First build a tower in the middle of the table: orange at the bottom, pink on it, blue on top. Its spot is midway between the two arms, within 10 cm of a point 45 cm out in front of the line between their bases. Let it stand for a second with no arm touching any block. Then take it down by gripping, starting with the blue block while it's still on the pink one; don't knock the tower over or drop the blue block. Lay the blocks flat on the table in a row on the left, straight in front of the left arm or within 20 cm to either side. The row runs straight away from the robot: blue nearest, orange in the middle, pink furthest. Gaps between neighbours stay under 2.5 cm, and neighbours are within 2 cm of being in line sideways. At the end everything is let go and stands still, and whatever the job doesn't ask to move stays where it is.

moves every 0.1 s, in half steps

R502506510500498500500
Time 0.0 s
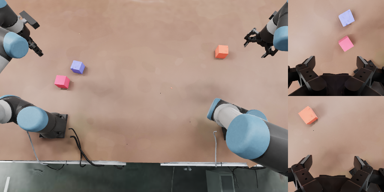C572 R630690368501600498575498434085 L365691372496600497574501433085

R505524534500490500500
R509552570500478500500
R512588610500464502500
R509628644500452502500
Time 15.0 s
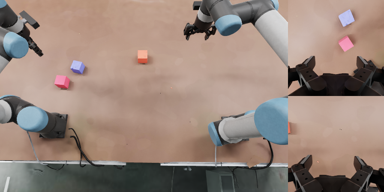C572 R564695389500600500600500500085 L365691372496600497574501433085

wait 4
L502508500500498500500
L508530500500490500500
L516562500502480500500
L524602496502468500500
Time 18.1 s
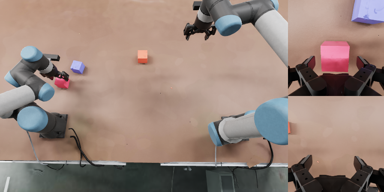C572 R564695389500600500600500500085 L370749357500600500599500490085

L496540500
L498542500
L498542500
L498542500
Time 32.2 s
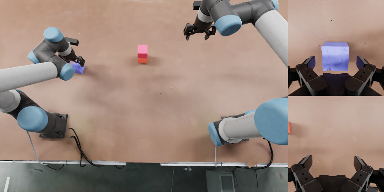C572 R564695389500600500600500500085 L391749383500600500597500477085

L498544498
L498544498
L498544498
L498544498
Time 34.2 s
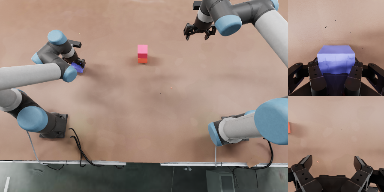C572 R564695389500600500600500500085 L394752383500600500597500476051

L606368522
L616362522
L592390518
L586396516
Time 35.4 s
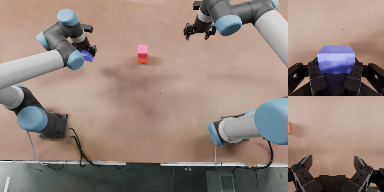C572 R564695389500600500600500500085 L417726387500600500597500476051

L506488502
L506490502
L504492502
L502496502
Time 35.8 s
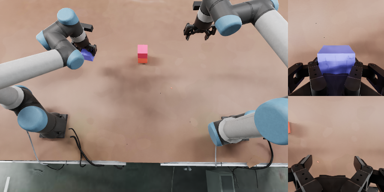C572 R564695389500600500600500500085 L418725387500600500597500476051

hold
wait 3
L510500504
L542494517498496502490
L591486536498492502490
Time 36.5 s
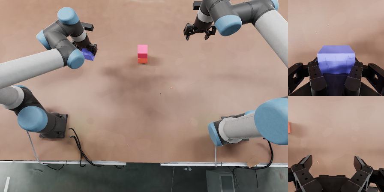C572 R564695389500600500600500500085 L420724388500600500597500477051

L647480555498486502490
L703478568500482500490
L751482572500478500490
L707488554500482500490
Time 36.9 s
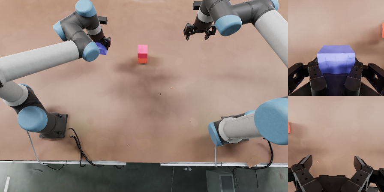C572 R564695389500600500600500500085 L441721396500600500599500483051

L727498548500480500490
L741508538498478502490
L757518529498478502490
L704520518498482502490
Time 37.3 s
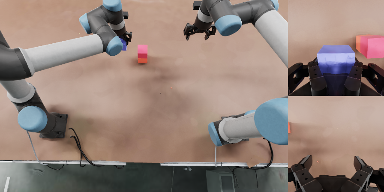C572 R564695389500600500600500500085 L469721401500600500600500492051

L692526509500484500490
L666528501500486500490
L634526498500488500490
L594522496500492500490
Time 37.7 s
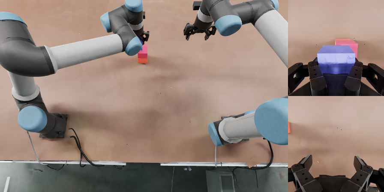C572 R564695389500600500600500500085 L490723402501600500600499498051

L558516495
L530512497
L514510498
L506508498
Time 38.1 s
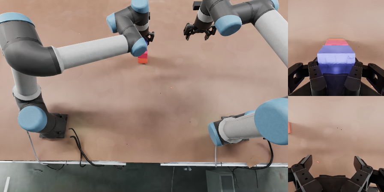C572 R564695389500600500600500500085 L495724402501600501600499500051

L502508498
L502506498
L500506500
hold
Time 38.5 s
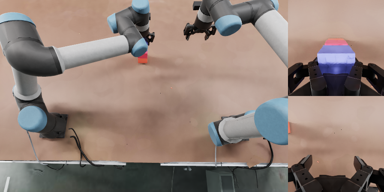C572 R564695389500600500600500500085 L495725402500600500600500500051

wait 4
L500504500
L500512500
L500520500
L498526498
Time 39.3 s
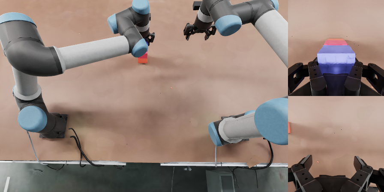C572 R564695389500600500600500500085 L496726402500600500600500500051

L498530498
L498530498
L498526498
L498522498
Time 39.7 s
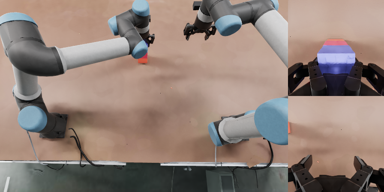C572 R564695389500600500600500500085 L496728402501600501600499500051

L498516498498500502514
L498512498
L498508498498500502505
L498506498500500500505
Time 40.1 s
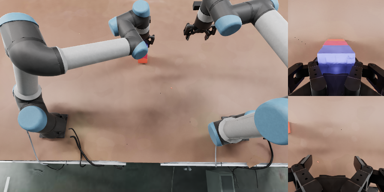C572 R564695389500600500600500500085 L496730402500600500600500500058

L498502498500500500507
L500500500500500500494
hold
L498500500500500500505
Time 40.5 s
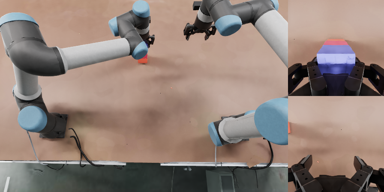C572 R564695389500600500600500500085 L496730402500600500600500500058

L498498500500500500507
L500498500500500500507
L500484500500500500527
L500470500500500500525
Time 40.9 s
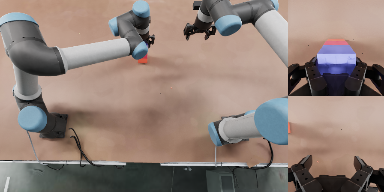C572 R564695389500600500600500500085 L495730401500600500600500500064

L500438500500500500522
L502408500500500500520
L502404500500500498510
L502406500
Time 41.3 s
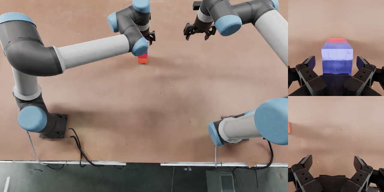C572 R564695389500600500600500500085 L495722401499600499600501500085

L502430502
L502452502
L502468502
L500480502
